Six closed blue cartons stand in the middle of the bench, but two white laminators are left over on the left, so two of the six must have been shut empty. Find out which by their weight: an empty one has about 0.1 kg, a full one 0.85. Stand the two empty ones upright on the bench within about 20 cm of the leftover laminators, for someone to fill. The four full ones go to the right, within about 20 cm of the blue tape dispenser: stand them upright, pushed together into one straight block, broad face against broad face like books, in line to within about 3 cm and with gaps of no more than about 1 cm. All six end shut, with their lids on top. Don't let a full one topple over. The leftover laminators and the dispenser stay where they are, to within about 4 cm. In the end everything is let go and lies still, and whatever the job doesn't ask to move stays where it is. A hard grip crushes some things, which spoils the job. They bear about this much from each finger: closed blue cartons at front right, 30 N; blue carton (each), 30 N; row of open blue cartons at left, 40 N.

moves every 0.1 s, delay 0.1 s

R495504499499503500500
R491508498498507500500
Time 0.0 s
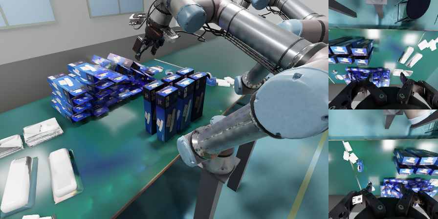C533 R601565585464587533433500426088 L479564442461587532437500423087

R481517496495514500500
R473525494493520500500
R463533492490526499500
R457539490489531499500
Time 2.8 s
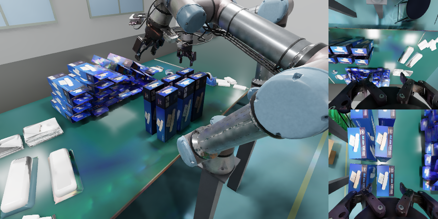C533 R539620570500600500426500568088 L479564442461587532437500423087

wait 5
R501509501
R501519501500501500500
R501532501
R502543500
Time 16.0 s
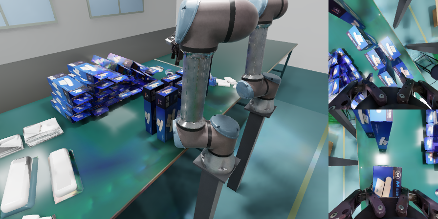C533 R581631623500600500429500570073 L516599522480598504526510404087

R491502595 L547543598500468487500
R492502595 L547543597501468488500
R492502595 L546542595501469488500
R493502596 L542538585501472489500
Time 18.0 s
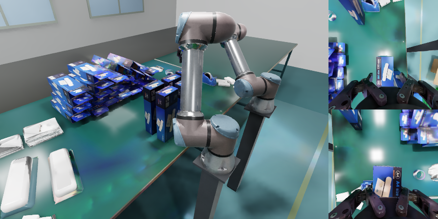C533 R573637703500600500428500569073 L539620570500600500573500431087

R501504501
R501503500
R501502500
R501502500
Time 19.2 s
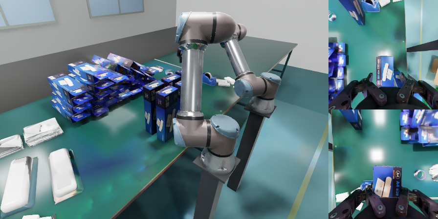C533 R574639703500600500428500569073 L539620570500600500573500431087

R500498500500500500509 L496532500
R500499500500500500509 L496543500
R500493500 L497548500
R500487500 L498549500
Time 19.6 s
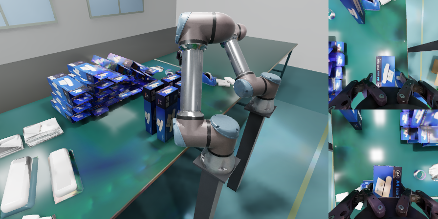C533 R574638703500600500428500569082 L538626570500600500573500432087

R500474500 L499541500
R500464500 L499533500
R501454497500500500506 L499522500
R503448494499500500506 L499514500
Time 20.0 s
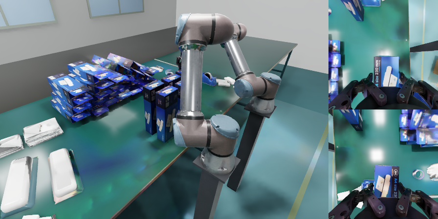C533 R574634703500600500428500569082 L538635570500600500574500432087

R508449483499500500506 L499508500500500500485
R512450473499500500506 L500505500500500500485
R515457468 L500504500500500500485
R515464464
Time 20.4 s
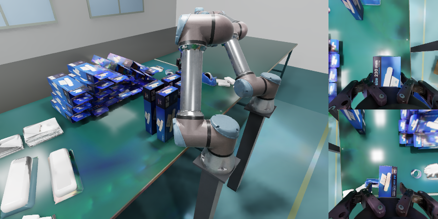C533 R575620700500600500428500569087 L538638570500600500574500432083

R513476470 L500501500500500500493
R510483477
R506490485
R503495491
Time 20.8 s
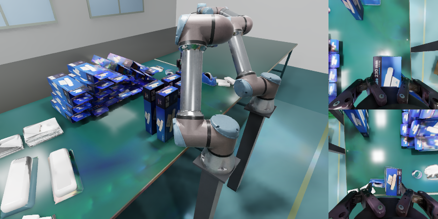C533 R578613693500600499428501569087 L538638570500600501574500432073

R502498495
R501499497
hold
hold
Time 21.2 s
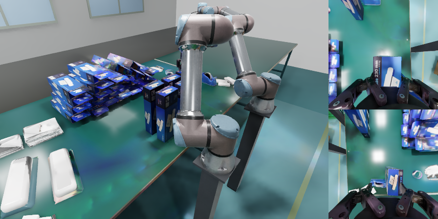C533 R579612691500600499428501569087 L538638570500600501574500432073

L500495500
L500490500
L500483499
L500477500
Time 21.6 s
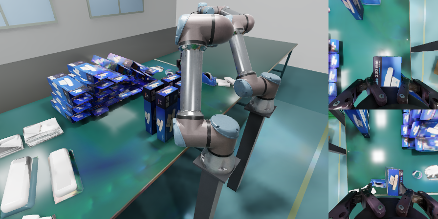C533 R579612691500600499428500569087 L537638570500600500574500432073

L500476501
L500476501
L500482501
L500486501
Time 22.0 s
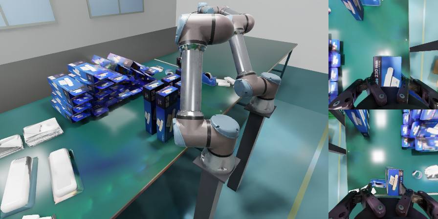C533 R579612691500600499428500569087 L537634569500600500574500432073

L500490501
L500492501
L500493501
L500494501
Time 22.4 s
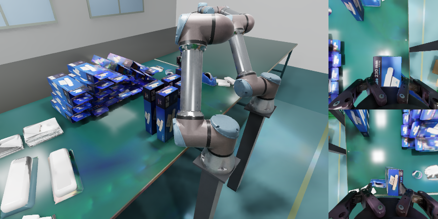C533 R579612691500600499428500569087 L537633569500600500574500432073

L500494500
L500496500
L500497500
hold
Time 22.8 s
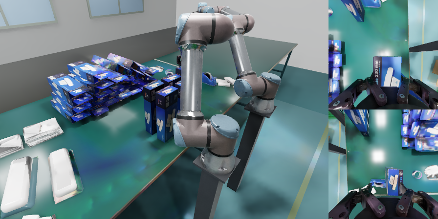C533 R579612691500600500428500569087 L537631570500600500574500432073

hold
hold
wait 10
L494502506
L488502512
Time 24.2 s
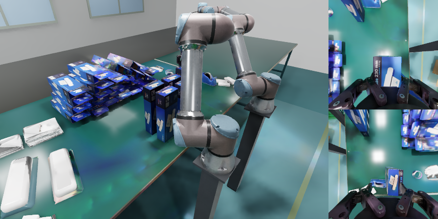C533 R579612691500600499428500569087 L537631570500600500574500432073

R495501491 L476502522
R491501482 L466501530
R482501461 L452500531
R474500443 L441500529
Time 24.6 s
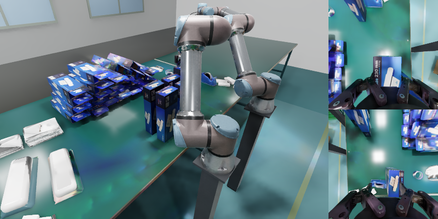C533 R579613689500600499428501569087 L532632574500600500574500432073

R466501424 L433499513
R461502411 L429499497
R457503402 L425499473
R455503397 L421499453500502500500
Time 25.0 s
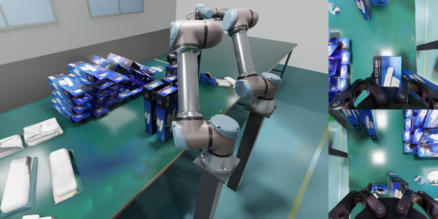C533 R571613673500600499428501569087 L517632578500600500574500432073

R454503395 L419499436500503500500
R454504394501501500500 L418497426500504500500
R454504394 L417497420500505500500
R454504394 L416498418500506500500
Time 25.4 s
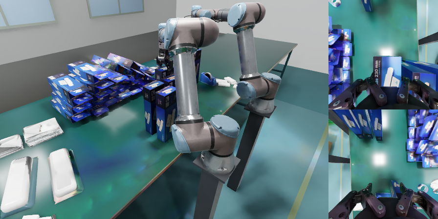C533 R560614648500600499428501569087 L498632565500600500572500431073

R454504394 L415497417500507500500
R454504394 L414498417500508500500
R454504393 L414498417500508500500
R454503393 L414498417500509500500
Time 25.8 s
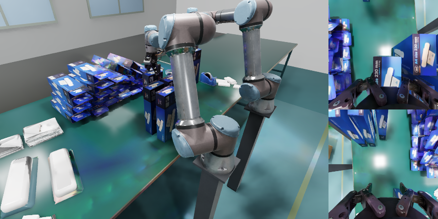C533 R549616622500600500428500570087 L477632545500600500568500427073

R454503393 L415497416500509500500
R454503394 L416497415501509500500
R454504394500501500500 L417497414501509500500
R454504394 L418497413501509500500
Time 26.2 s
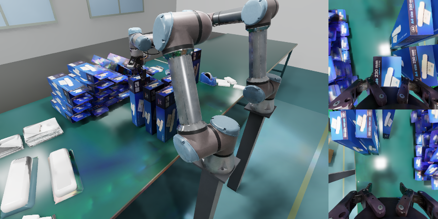C533 R538617597500600500429500570087 L457632525500600499563499422073

R454504394 L419498412500509500500
R454504394 L420498411500509500500
R455504394 L422498410500508500500
R455503395 L423498408500508500500
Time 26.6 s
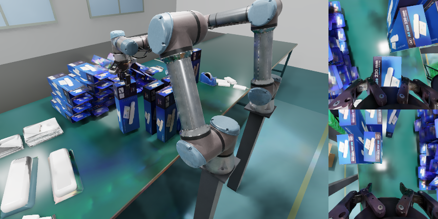C533 R526618571501600500429501570087 L437632504501600500557500418073

R460503406 L423498408500506501500
R464503416 L424499408500506501500
R472502436 L424499407500504500500
R479501452 L425499407500503500500
